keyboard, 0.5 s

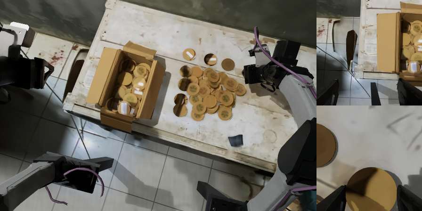R 361 757 300, -4 91 42, 98 -4 17, 54. L -311 476 205, 12 88 47, 97 0 -24, 65. Camera 787, -1 98 21, 100 1 0

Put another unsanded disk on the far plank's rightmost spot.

R> a1 f14 x5 L> x1
